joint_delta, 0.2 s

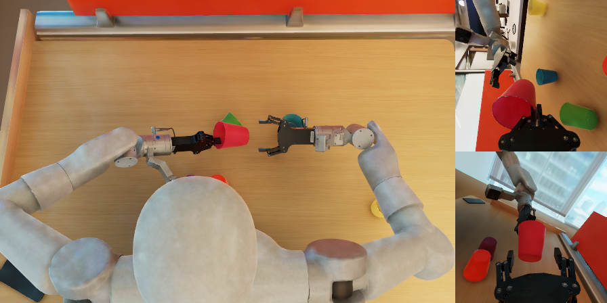R joints 24 54 -45 -77 49 -49 69, 368 -133 248, 1 100 0, 87 -1 50, 70. L joints -56 53 90 -99 30 -28 4, 368 -4 204, 16 -94 -31, -19 28 -94, 2. Camera 15 -26 1257, 29 -1 -96, -1 -100 0

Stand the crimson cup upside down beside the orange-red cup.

R500500500500500500500501 L526471494557562459609498
